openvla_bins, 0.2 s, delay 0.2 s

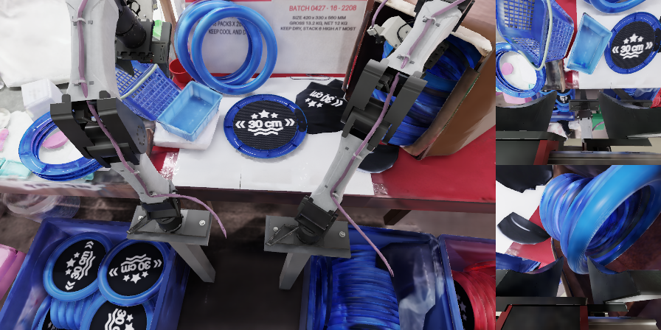R 453 -246 738, 22 10 97, 61 -79 -6, 51. L -243 -234 687, 7 11 99, 100 6 -8, 87. Camera 762, -3 -53 -84

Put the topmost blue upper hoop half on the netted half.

128 128 128 128 128 128 136 128 128 128 128 128 128 255
